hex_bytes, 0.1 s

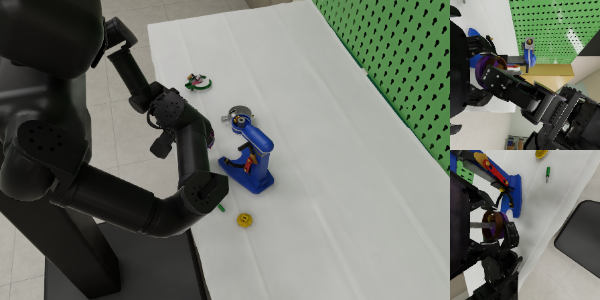R -70 912 766, 36 87 34, -71 2 71, 69. L -66 935 765, 73 -1 -69, -69 -1 -73, 72. Camera 1050, 0 79 61, 100 0 0

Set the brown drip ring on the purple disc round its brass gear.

80680080780080080075E8008008008008008006E7
